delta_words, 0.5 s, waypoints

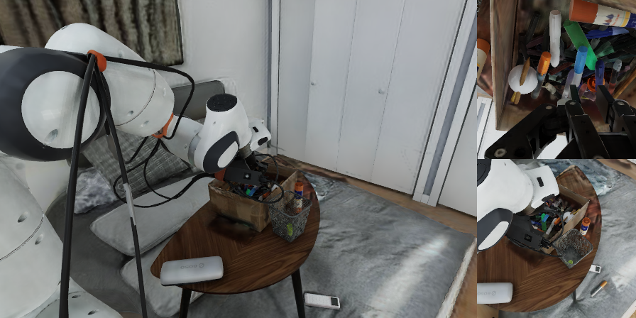R 16 466 769, 18 87 47, -93 0 36, 25. Camera 586, -2 46 89, 100 5 0

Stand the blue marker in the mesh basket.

R right 1 down 52 away 2 tipaway 0 close 1
